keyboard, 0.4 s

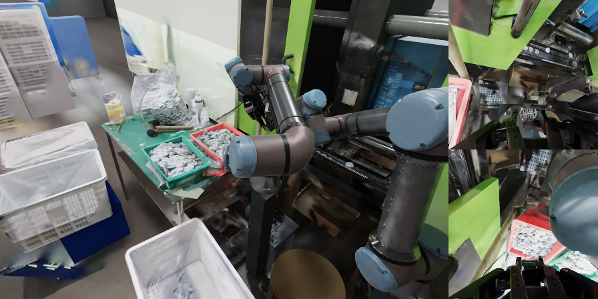R 199 539 1005, -42 67 62, -63 28 -72, 29. L 190 531 1007, 50 86 -10, 59 -42 -68, 38. Camera 823, 0 56 83, 100 0 0

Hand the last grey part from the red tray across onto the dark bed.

R> f1 x11 L> a5 r5 w1 x1
